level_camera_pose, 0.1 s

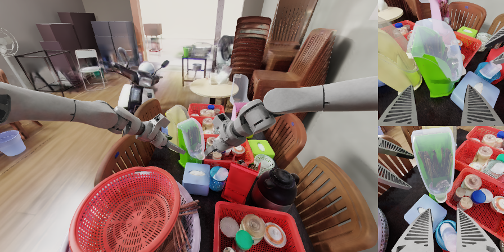R 114 523 520, -25 87 43, 87 0 50, 58. L -60 547 589, 56 73 39, 58 0 -82, 119. Base. Camera 746, 0 58 81, 100 -1 0
R528631380475587543587500550058 L485637397556573539558500418119 B500500500

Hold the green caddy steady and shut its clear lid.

R528630380475587543587500550060 L485635397556573539558500418120
